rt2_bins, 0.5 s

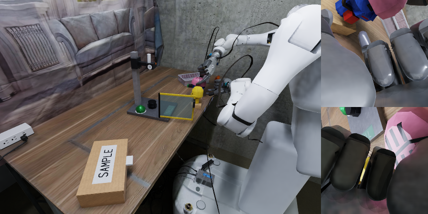R 422 -226 130, 72 22 -66, 23 -97 -8, 75, tips -53 -119 236, -53 -213 236, -13 -140 136, 7 -140 130, 21 -146 122. L 329 -199 79, 96 8 -26, 10 -99 6, 41, tips -63 145 220, -63 197 221, -25 149 130, -6 151 126, 10 156 118. Camera 98 807 546, 44 -74 -51, -86 -51 0

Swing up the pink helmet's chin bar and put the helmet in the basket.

0 128 127 126 127 129 127 169 128 128 128 128 128 128 128 128 128 128 128 128 128 128 128 148 107 108 143 103 118 149 128 128 128 128 128 128 128 128 128 128 128 128 128 128 128
